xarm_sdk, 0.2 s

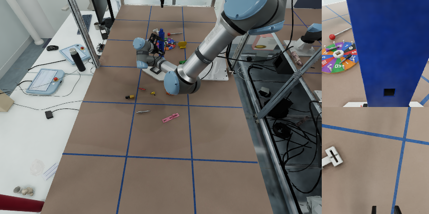R 443 -736 202, 1 -7 -100, 14 -99 7, 29. L 423 -10 166, -46 -60 -65, -79 62 -1, 52. Camera 383 1114 1006, 2 -57 -82, -100 -4 0
right.set_servo_cartesian([443.3, -735.5, 201.7, 175.8, 0.0, 8.3])
right.set_gripper_position(286)
left.set_servo_cartesian([423.4, -9.9, 166.3, -178.8, -49.3, -129.0])
left.set_gripper_position(507)

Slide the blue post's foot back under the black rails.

right.set_servo_cartesian([434.8, -629.6, 178.7, 178.5, -1.4, 18.2])
right.set_gripper_position(0)
left.set_servo_cartesian([430.5, 0.4, 175.7, -179.1, -49.4, -128.8])
